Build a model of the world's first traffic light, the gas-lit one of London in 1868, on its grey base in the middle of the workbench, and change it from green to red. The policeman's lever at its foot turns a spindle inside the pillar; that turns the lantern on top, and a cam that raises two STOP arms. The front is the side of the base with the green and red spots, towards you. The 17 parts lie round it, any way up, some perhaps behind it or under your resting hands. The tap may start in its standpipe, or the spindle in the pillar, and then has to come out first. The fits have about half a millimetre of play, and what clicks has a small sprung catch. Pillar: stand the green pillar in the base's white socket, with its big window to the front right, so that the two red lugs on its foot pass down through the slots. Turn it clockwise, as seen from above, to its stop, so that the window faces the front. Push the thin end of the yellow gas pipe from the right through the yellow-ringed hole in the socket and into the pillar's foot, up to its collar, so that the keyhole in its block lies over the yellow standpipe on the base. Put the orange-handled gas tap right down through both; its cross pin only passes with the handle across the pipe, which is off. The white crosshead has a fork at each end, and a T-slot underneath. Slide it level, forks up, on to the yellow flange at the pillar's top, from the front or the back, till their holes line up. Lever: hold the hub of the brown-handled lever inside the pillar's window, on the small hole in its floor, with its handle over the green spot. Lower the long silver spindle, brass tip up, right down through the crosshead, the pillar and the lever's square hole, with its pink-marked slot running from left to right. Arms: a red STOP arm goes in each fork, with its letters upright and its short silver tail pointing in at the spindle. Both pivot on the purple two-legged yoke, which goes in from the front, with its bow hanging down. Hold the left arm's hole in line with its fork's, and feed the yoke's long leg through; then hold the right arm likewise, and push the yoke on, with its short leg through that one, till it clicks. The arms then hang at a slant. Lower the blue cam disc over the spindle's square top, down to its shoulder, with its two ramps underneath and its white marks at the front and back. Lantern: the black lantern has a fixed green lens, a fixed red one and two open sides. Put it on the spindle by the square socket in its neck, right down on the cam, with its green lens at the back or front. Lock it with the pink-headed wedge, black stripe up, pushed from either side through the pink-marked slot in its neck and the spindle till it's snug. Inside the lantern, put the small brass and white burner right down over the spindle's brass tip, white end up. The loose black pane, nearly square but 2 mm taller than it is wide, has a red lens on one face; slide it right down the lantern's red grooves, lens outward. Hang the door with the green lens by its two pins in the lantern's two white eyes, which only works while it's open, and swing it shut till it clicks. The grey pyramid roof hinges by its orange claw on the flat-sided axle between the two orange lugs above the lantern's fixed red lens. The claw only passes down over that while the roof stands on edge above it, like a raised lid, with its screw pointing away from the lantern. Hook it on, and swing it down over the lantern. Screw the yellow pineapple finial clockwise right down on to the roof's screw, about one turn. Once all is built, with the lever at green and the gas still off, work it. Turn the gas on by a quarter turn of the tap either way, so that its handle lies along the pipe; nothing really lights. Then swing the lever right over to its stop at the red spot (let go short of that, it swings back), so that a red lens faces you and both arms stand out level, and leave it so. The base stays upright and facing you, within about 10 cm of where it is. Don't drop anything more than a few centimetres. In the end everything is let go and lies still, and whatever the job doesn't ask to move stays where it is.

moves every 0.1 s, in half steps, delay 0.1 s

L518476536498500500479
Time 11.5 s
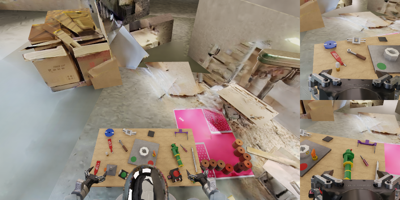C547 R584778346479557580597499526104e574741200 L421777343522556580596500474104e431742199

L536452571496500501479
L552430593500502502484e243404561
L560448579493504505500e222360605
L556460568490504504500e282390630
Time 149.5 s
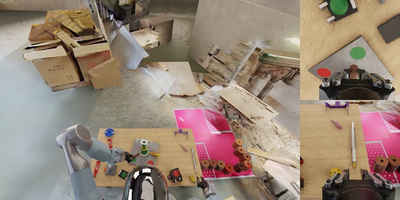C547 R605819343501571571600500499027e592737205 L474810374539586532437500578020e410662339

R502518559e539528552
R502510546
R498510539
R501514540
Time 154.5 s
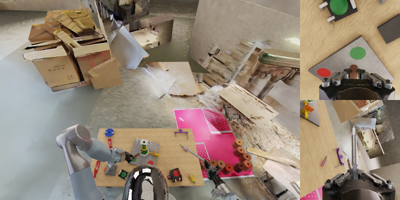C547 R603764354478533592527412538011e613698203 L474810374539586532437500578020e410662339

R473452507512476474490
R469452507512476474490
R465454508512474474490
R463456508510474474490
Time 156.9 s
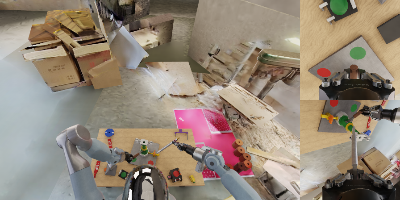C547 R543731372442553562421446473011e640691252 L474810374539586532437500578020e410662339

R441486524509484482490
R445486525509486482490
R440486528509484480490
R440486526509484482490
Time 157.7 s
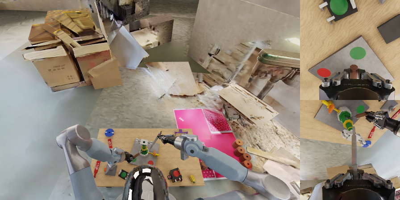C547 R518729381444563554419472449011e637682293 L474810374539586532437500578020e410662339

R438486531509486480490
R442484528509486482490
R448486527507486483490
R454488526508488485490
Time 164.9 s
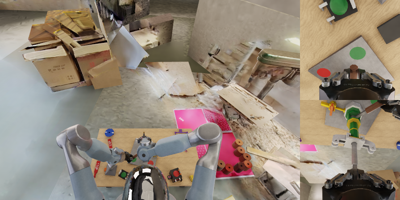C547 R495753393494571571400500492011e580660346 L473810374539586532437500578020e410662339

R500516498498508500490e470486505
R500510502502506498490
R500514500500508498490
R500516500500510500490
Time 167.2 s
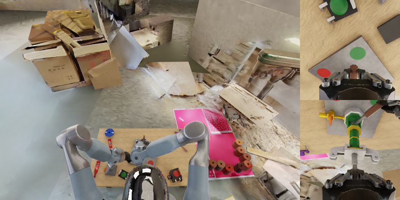C547 R495763392507571570400500510011e567664350 L473810374539586532437500578020e410662339

R498512500
R498512500
R498514500
R498514500
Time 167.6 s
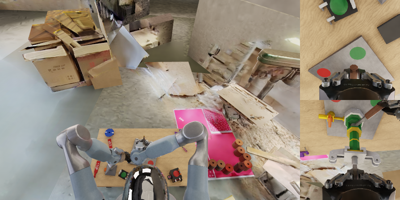C547 R495766392507571570400500510011e566666351 L473810374539586532437500578020e410662339

R498514500
R498514500e505522505
R498514500e507524505
R500514498
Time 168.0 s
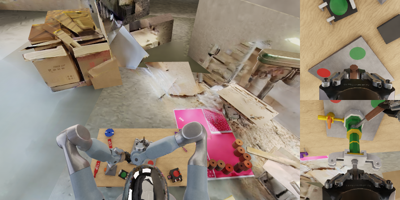C547 R495768392507570571400500509011e566668352 L473810374539586532437500578020e410662339

R500512498
R500512498
R498508498
R500508498
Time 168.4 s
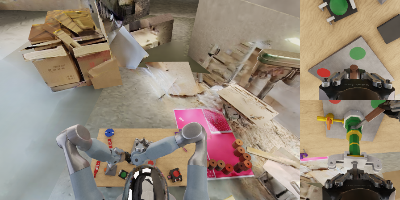C547 R495770393507570571400500510011e566670352 L473810374539586532437500578020e410662339

R500500500
hold
hold
hold
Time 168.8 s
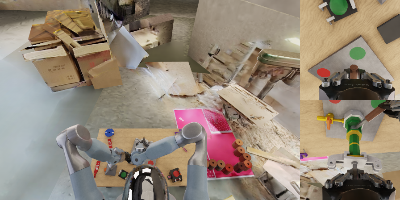C547 R495770393507570571400500510011e566670352 L473810374539586532437500577020e410662339

hold
R500500498500500500514
R500500498500500500511
R500500500500500500509
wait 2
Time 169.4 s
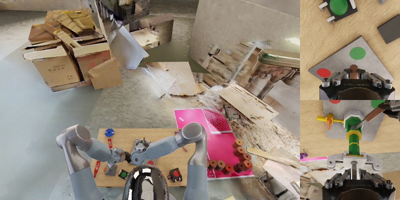C547 R495770393507570571400500510021e566670352 L473810374539586532437500578020e410662339

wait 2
R498490488 L498500502500504500490
R498480478 L495500505500508500490
R496478476 L493500507500508500490
R498486486 L497500505
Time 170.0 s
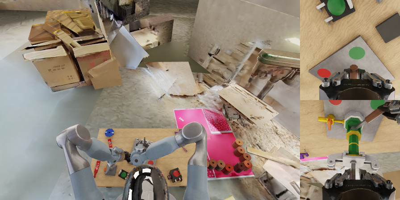C547 R495768390507571571400500510021e566669352 L473810375540586531439500580020e410661339

R498490488 L497500505500504500490
R498488488 L497500505500506500490
R498488488 L497500505
R498490490 L496498503500504500490
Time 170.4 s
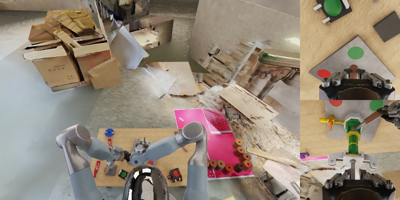C547 R495765388507571571400500510021e566667351 L473810376541586530442500581020e410661339

R500490490 L496498503
R500490490 L497500505500504500490
R498490490 L497500505
R499494492 L496500503
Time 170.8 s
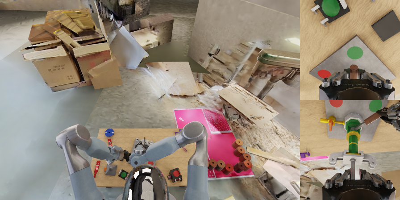C547 R495764386507571571400500510021e566666351 L472810376542586529444500583020e410661339

R499496496
hold
hold
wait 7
L500500502500502500514
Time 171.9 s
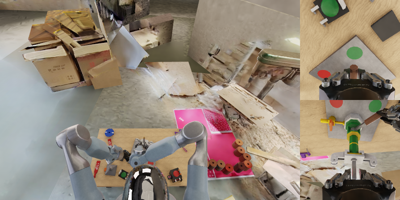C547 R495763386507570571400500510021e566665351 L472810376542586528444500583020e410661339

L500500502500502500512
L498500502500500500509
hold
hold
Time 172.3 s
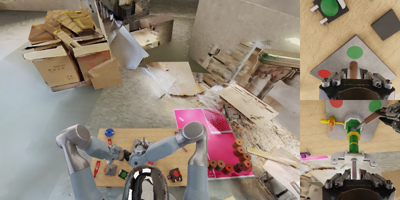C547 R495763386507570571400500510021e567665351 L472810376543586528445500584030e410661338

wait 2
R527490491497492509500 L491486495
R552478481495486517500 L482470489
R563476475495484517500 L481466485
R558478472494480515500 L469476483496494503520
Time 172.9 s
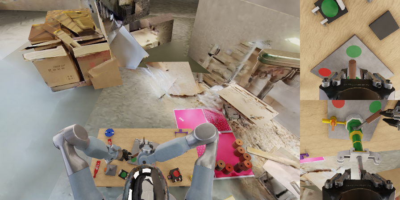C547 R501760384497572569400492504021e583664345 L470806376543586529445500583030e408657336

R562478473493480517500 L456484481493490505520
R561478476493482517500 L454486481492488503513
R561478476495484517500 L449496484490482504500
R563476475495484517500 L438508482487478506500
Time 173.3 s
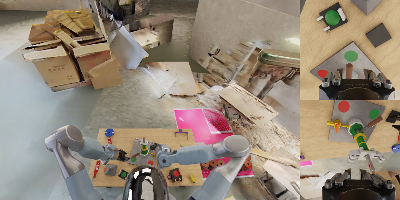C547 R513755380478573564403479490021e613665326 L462802373539588528438502579049e405652331

R563478475493484517500 L440512484487478508500
R561476480493484517500 L439510486489478508500
R564474481495484519500 L437510484489478508500e474500480
R562474484495486519500 L437512484489478506500
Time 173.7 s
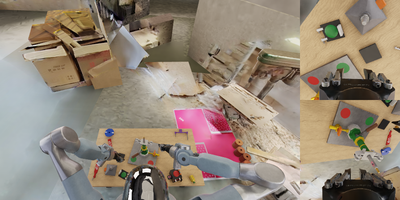C547 R525749374460572556408467478021e635674296 L449804370530592526427505568049e401651328

R564476485493486517500 L439510486489478506500
R567474487495484517500 L435510487487478508500
R569474490495488519500 L437510488489478508500
R542484499498496511500 L433512489489476508500
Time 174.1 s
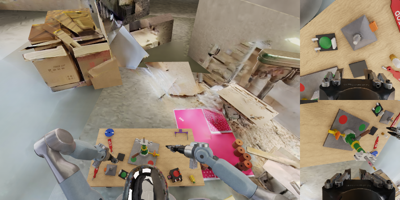C547 R538744369444569547417454469021e641688270 L437806367522595522416506555049e397651325

R518494509 L427512486487474508500
L438510490489480508500
L438510490489480508500
L431512487487476508500e482508489
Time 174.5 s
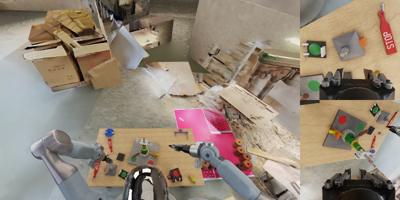C547 R541743370442567546419451468021e641691264 L424809364514598516408506540049e395651323

L437510488489478508500e482510489
L437510488489478506500
L437512484489478506500
L439512488489478508500
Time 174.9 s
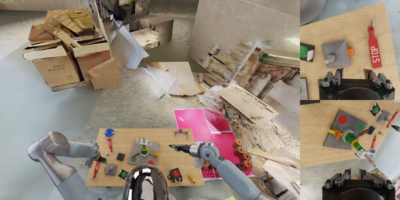C547 R541743370442567546419451469021e641691264 L412810362507599510403504524049e393652321

L464508490493488505500
L470508493494492503500
L470508489492490503500
L468508491494488503500
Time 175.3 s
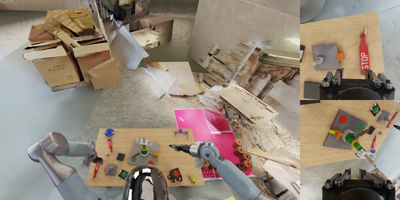C547 R541743370442567546418451468021e641691264 L404812361503600505401503514049e392653322

L472506492496492503500
L476506490494494503500
L482506491494494503500
L487504494496494503500
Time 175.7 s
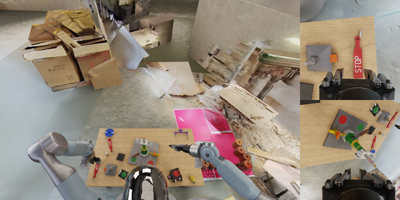C547 R541743370442567546419451468021e641691264 L399812360502600502400501509049e392654322

L487504494
L485504492496496503500
L484504490496496503500
L489504494
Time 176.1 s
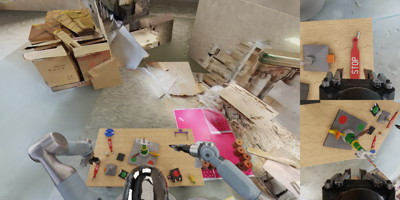C547 R541743370442567546419451468021e641691264 L397813359500600501400500505049e392655322

L495504495
L497504494
L497502494
L497502494
L499502496
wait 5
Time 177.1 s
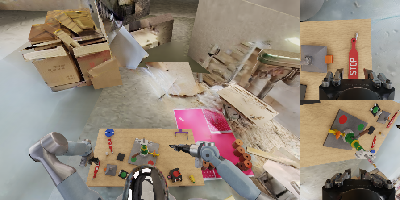C547 R541743370442567546419451468021e641691264 L396813359500600500400500505049e392655322

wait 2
L500524498
L500542498
L500536500
L501528504
L501528506
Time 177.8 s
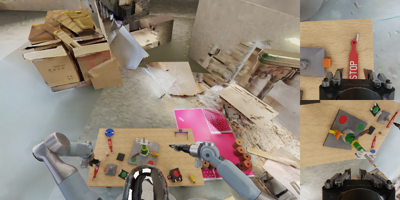C547 R541743370442567546419451468021e641691264 L396820358500600500400500505049e392660325

L501524504
L501518504
L501516506
L501514504
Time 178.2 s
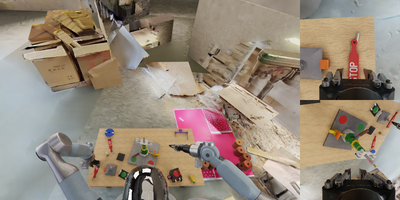C547 R541743370442567546419451468021e641691264 L396824358500600500400500505049e392664327

L501508506
L501508506
L503510506
L503510504
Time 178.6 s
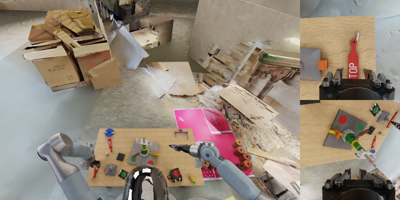C547 R541743370442567546419451468021e641691264 L396827358499600500400499505049e392666328

L503510506
L503506506
L503502506502500500461
L503500506502500500461
